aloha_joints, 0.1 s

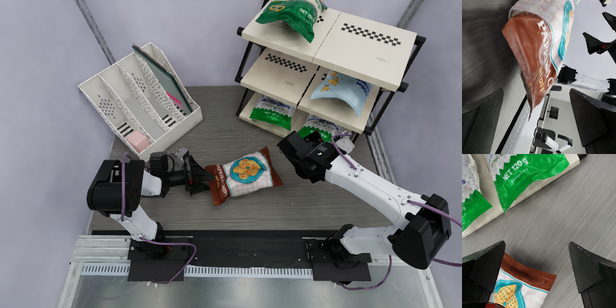R joints 41 76 60 -59 49 98, 275 -208 176, 62 -45 -64, -76 -53 -37, 86. L joints -1 98 19 35 67 -50, 228 137 69, 28 -92 -27, 10 -25 96, 85. Camera -126 32 914, 49 3 -87, 1 -100 -2
[-0.019, 1.704, 0.329, 0.607, 1.168, -0.864, 0.99, 0.710, 1.319, 1.052, -1.022, 0.857, 1.713, 1.00]

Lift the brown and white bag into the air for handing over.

[-0.079, 1.800, 0.371, 0.754, 1.107, -0.951, 1.00, 0.710, 1.319, 1.052, -1.022, 0.857, 1.713, 1.00]
